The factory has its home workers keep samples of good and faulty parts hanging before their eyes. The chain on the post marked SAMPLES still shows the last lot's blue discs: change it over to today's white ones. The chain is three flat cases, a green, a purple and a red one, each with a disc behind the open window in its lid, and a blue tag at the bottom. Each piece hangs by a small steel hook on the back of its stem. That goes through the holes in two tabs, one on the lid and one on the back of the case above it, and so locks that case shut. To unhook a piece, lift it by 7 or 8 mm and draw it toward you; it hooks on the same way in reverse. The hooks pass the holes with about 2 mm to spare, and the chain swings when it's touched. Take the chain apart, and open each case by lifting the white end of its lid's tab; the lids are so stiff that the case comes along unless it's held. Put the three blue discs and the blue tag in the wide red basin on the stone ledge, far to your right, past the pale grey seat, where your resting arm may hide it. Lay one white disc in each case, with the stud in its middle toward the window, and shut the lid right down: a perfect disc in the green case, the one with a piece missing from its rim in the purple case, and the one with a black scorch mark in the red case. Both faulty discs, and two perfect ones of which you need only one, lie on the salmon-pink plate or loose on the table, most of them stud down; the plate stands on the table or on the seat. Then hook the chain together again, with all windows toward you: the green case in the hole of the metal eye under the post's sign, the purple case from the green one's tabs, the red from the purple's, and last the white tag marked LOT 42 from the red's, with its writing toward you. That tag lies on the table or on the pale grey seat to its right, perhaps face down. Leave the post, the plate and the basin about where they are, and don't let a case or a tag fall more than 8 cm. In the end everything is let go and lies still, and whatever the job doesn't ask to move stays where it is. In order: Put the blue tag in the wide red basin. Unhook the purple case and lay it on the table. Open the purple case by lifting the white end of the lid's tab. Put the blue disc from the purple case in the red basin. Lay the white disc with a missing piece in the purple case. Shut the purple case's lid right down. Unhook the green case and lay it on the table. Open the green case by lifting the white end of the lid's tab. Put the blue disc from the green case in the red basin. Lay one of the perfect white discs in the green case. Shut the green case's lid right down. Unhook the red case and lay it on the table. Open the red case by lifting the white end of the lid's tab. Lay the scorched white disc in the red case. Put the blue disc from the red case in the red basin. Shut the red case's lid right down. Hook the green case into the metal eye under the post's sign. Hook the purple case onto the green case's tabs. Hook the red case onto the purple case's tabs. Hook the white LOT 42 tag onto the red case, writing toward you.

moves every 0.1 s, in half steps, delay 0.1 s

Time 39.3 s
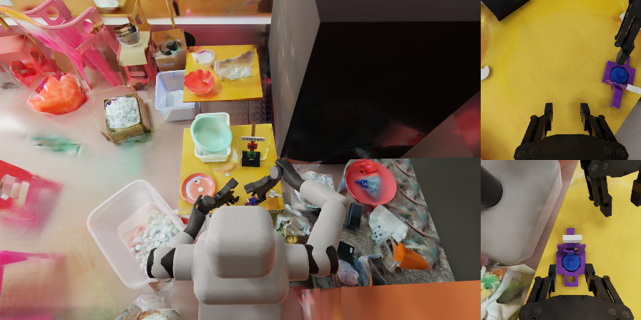C564 R521846358463591480456502590038e590745320 L493849369547574548573498431037e430780267

R512502507513498475500 L444476601484448509500
R506500506509498483500 L466470604482454509500
R500498504506498492500 L477474595481460511500
R500498504 L490478579484472509500
R498496502 L491484561488478505500e532474576
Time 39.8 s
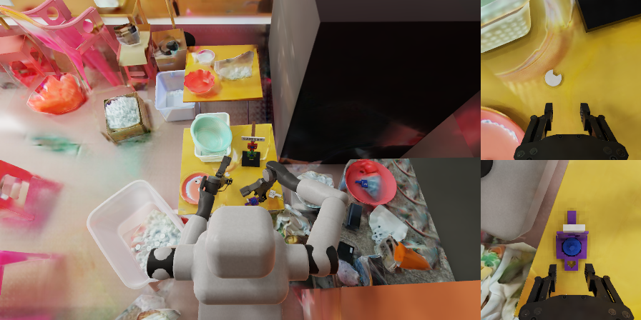C564 R524847360479597488456502590038e589743322 L482844391519585549594499466037e447779282

R498496502 L490494537492484504500e511482551
L491498523494492504500
L497508510
L495512510
L494520504
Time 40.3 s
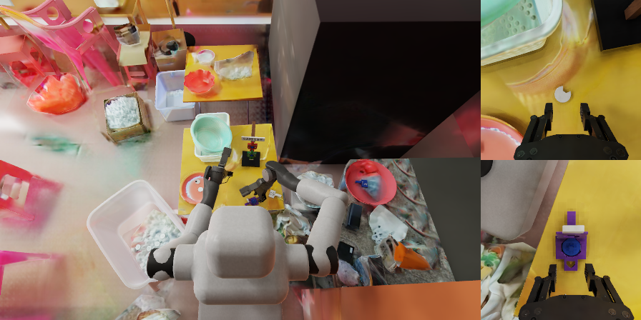C564 R524846360479597488456501590038e589743322 L481844399512588545597500475037e452776293

L496524502
L496516500e482498507
L496506500e482500505
L488500503
L492500500
